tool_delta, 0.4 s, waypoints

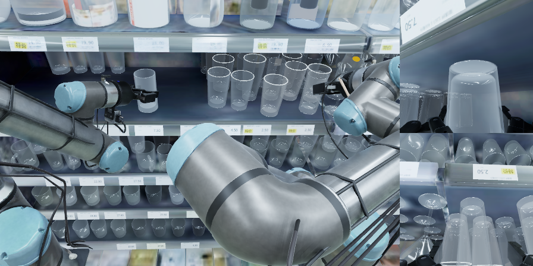R 411 431 762, -7 60 80, -100 0 -8, 87. L -167 484 834, 50 38 78, -84 0 54, 70. Camera 557, 1 62 78, 100 -2 0

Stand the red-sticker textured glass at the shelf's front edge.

R531505538498476498500 L508510505501500501460
